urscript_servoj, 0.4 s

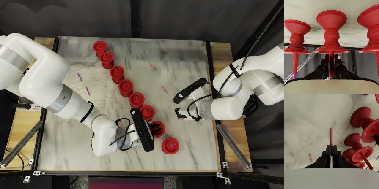R joints 31 -33 -13 -40 36 118, -115 -224 114, 19 43 -89, -59 77 25, 4. L joints -26 34 -76 101 42 -132, -192 -124 97, 33 -82 -47, 93 37 0, 11. Camera -341 -27 947, 35 -3 -94, 1 -100 3
servoj([0.5455, -0.5779, -0.2251, -0.6961, 0.6211, 2.0577]) # right
rq_move(244) # right
servoj([-0.4536, 0.5915, -1.3333, 1.7627, 0.7305, -2.3092]) # left
rq_move(224) # left

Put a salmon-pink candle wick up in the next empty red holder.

servoj([0.7420, -0.5707, -0.1994, -1.4364, 0.7229, 2.5097]) # right
rq_move(253) # right
rq_move(233) # left
